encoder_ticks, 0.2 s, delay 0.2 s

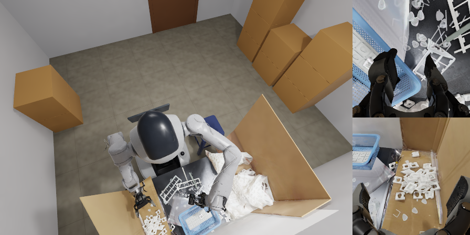R joints -128 -78 96 -134 -78 -6 15, 347 -233 183, 94 17 -30, 18 -98 -2, 121. L joints -2 -58 24 -77 65 -57 -1, 408 137 89, -17 -29 -94, -85 53 0, 40. Camera 377 -35 1479, -43 17 -89, 37 93 0
596,1155,3135,520,1158,1981,2222,121,2028,1392,2322,1174,2790,1398,2042,40

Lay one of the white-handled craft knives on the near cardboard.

596,1155,3135,520,1158,1981,2222,121,1967,1392,2425,1087,3018,1437,2256,39
